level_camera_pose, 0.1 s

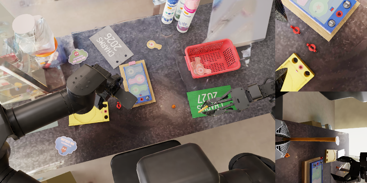R 258 807 137, -85 48 -22, -25 1 97, 6. L -115 867 210, -1 100 0, -59 0 -81, 94. Camera 931, 0 97 26, 100 0 0
R564702284415548478475501597006 L471717302499600500441500419094

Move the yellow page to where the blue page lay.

R564702284415548478475501597000 L458719295499600500469500405095
